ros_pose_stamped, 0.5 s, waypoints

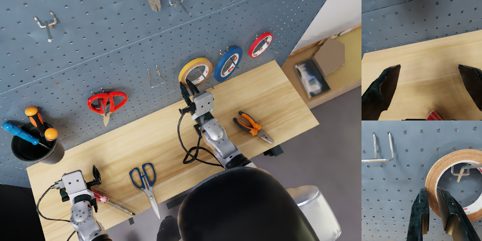R 392 -92 198, 99 10 11, 10 -100 1, 17. L 304 296 51, 85 3 -52, -7 -98 -16, 82. Camera 97 44 821, 30 -13 -94, -39 -92 0
right_pose: {position: {x: 0.3923, y: -0.0922, z: 0.1979}, orientation: {x: -0.667, y: -0.034, z: -0.743, w: 0.034}}
right_gripper: {position: 0.0173}
left_pose: {position: {x: 0.3040, y: 0.2963, z: 0.0511}, orientation: {x: -0.868, y: 0.071, z: -0.488, w: 0.055}}
left_gripper: {position: 0.0818}

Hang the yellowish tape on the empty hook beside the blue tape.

right_pose: {position: {x: 0.3928, y: -0.0926, z: 0.1993}, orientation: {x: -0.667, y: -0.034, z: -0.743, w: 0.033}}
right_gripper: {position: 0.0402}
left_pose: {position: {x: 0.3040, y: 0.2964, z: 0.0511}, orientation: {x: -0.868, y: 0.071, z: -0.488, w: 0.055}}
